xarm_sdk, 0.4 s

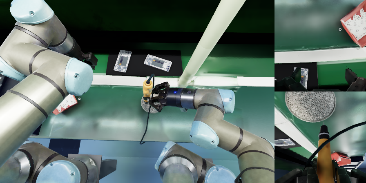R 330 -30 190, 28 78 -56, -94 34 0, 31. L 429 250 265, 18 -1 -98, 7 100 0, 87. Camera 77 2 783, 41 2 -91, 3 -100 -1
right.set_servo_cartesian([330.2, -30.0, 190.4, 179.6, 56.2, -110.4])
right.set_gripper_position(299)
left.set_servo_cartesian([429.5, 250.1, 264.5, -179.9, 10.4, 175.8])
left.set_gripper_position(848)

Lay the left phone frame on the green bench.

right.set_servo_cartesian([330.1, -30.0, 190.2, 179.5, 56.2, -110.5])
right.set_gripper_position(0)
left.set_servo_cartesian([419.9, 220.0, 150.1, -179.7, 0.0, 173.9])
